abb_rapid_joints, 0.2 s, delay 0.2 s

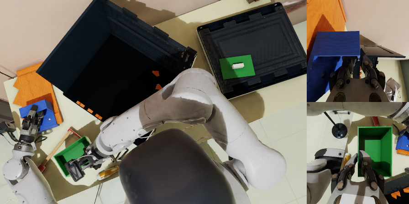R joints -138 105 137 -98 32 -9 -2, 262 233 142, -7 71 -70, 100 8 -1, 3. L joints 64 -61 -87 -57 -30 -11 -53, 568 318 89, 77 -63 -5, 6 0 100, 4. Camera 169 -7 1166, 16 -10 -98, -51 -86 0
T_ROB_R: MoveAbsJ [-138.0,105.4,136.7,-98.3,31.6,-8.7,-1.8], vmax, fine, tool0;
T_ROB_R: g_MoveTo 3.0;
T_ROB_L: MoveAbsJ [64.1,-60.8,-87.2,-57.2,-30.5,-10.8,-53.2], vmax, fine, tool0;
T_ROB_L: g_MoveTo 4.2;

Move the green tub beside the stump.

T_ROB_R: MoveAbsJ [-151.5,114.2,138.0,-82.0,29.9,-7.2,7.1], vmax, fine, tool0;
T_ROB_R: g_MoveTo 0.0;
T_ROB_L: g_MoveTo 0.0;
